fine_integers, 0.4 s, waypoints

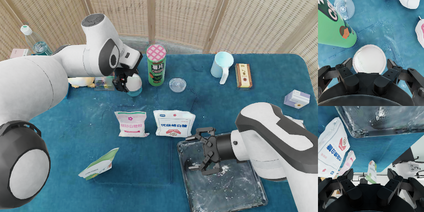R 368 -93 153, -13 78 -61, -99 -16 0, 85. L 653 153 75, -7 -23 -97, -95 30 0, 85. Camera 248 -1 872, 36 3 -93, 10 -100 0
36786,-9340,15269,-18276,15481,9055,8457,65266,15330,7508,17370,-23715,2180,8471

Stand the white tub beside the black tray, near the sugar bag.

36798,-9293,15182,-18264,15468,9058,8500,65286,15131,6908,17372,-23744,2209,4463
